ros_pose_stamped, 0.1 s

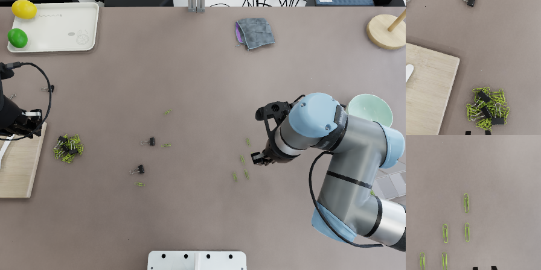R 361 -204 71, 0 0 -100, 25 -97 0, 18. L 422 427 143, 0 0 -100, 25 -97 0, 18. Camera 181 -11 785, 34 -1 -94, -1 -100 1
right_pose: {position: {x: 0.3614, y: -0.2039, z: 0.0706}, orientation: {x: 0.992, y: 0.124, z: 0.000, w: 0.002}}
right_gripper: {position: 0.0183}
left_pose: {position: {x: 0.4219, y: 0.4274, z: 0.1432}, orientation: {x: -0.992, y: -0.127, z: -0.002, w: 0.001}}
left_gripper: {position: 0.0181}

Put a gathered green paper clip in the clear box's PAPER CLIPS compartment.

right_pose: {position: {x: 0.3679, y: -0.1787, z: 0.0523}, orientation: {x: 0.992, y: 0.123, z: 0.000, w: 0.003}}
right_gripper: {position: 0.0176}
left_pose: {position: {x: 0.4220, y: 0.4272, z: 0.1432}, orientation: {x: -0.992, y: -0.128, z: -0.001, w: 0.001}}
left_gripper: {position: 0.0176}
